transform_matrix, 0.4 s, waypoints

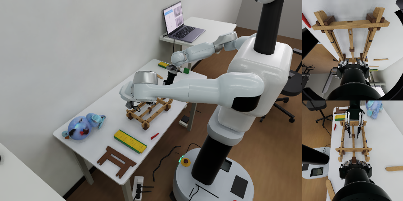R 496 -133 52, 6 45 -89, 99 -12 0, 22. L 513 -2 83, -13 -70 -71, 98 -18 0, 36. Camera -2 800 962, 41 -62 -67, -84 -55 0
right matrix: 0.111 0.992 0.056 0.496 0.882 -0.125 0.454 -0.133 0.458 -0.001 -0.889 0.052; gripper: 0.022
left matrix: 0.132 0.983 -0.128 0.513 0.694 -0.184 -0.696 -0.002 -0.707 0.003 -0.707 0.083; gripper: 0.036

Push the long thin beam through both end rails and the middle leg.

right matrix: 0.113 0.992 0.059 0.498 0.882 -0.127 0.455 -0.120 0.459 0.001 -0.889 0.052; gripper: 0.000
left matrix: 0.132 0.983 -0.126 0.513 0.695 -0.182 -0.696 -0.002 -0.707 0.004 -0.707 0.083; gripper: 0.037
